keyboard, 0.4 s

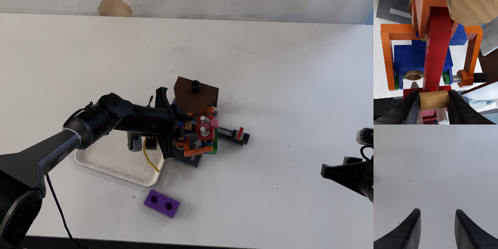R 316 626 209, 12 79 60, 99 -2 -17, 32. L -12 735 343, 69 69 20, -13 -16 98, 28. Camera 873, -2 90 43, 100 2 0

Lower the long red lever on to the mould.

R> r1 x1 L> d3 f3 j1 x6
